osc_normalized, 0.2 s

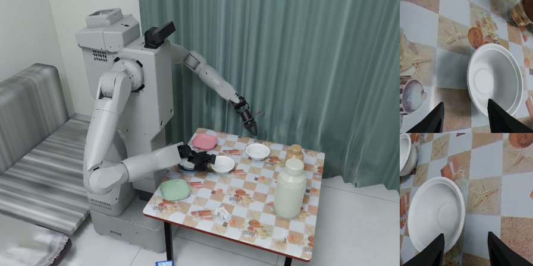R 407 -53 86, 57 47 -67, 10 -85 -51, 44. L 549 326 88, 62 -39 -68, 1 -86 50, 45. Camera 856 -1445 1303, -29 77 -56, 94 35 0

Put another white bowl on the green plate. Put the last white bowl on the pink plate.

[0.015, 0.026, -0.027, 0.000, 0.000, 0.000, -0.02, 0.026, -0.020, -0.024, 0.000, 0.000, 0.000, -0.02]
